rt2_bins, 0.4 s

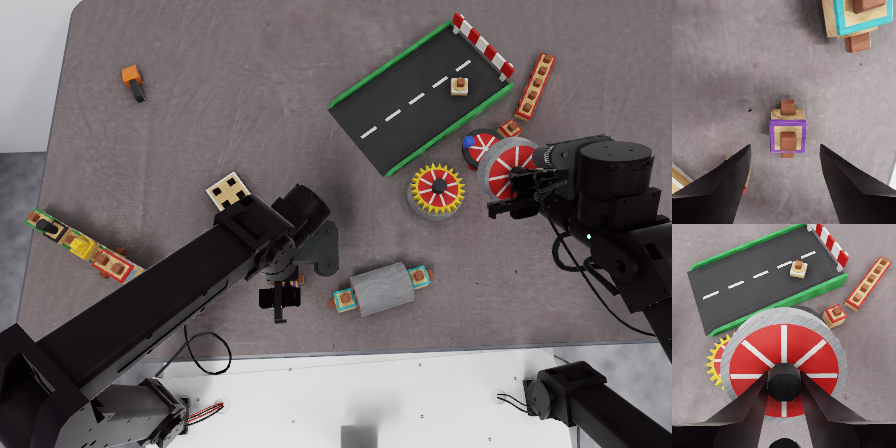R 312 -249 190, 68 12 -73, 17 -99 0, 24. L 213 111 63, 0 -1 -100, -100 1 0, 52. Camera 76 32 765, 30 -1 -95, -5 -100 0

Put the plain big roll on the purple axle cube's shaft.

0 128 128 128 128 128 128 255 128 128 128 128 128 128 106
